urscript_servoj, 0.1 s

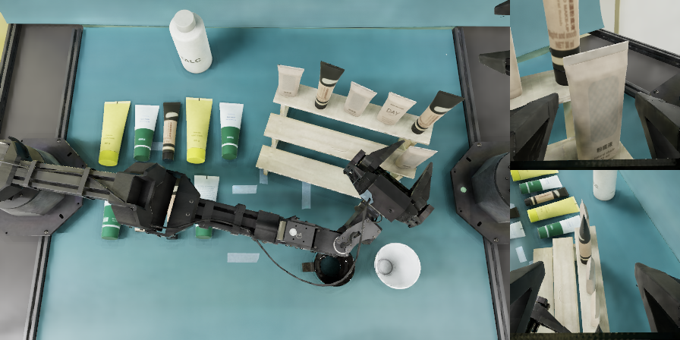R joints -24 -54 27 0 58 0, 90 -254 404, 33 80 -50, 92 -39 0, 62. L joints -13 71 -62 94 59 -100, 37 -257 129, 75 -67 -2, -67 -75 0, 54. Camera -173 -2 778, 27 3 -96, 2 -100 -3
servoj([-0.4177, -0.9503, 0.4685, 0.0030, 1.0091, 0.0032]) # right
rq_move(0) # right
servoj([-0.2252, 1.2452, -1.0783, 1.6377, 1.0383, -1.7511]) # left
rq_move(33) # left

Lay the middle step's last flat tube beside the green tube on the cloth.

servoj([-0.2268, 1.2469, -1.0805, 1.6377, 1.0410, -1.7485]) # left
rq_move(46) # left
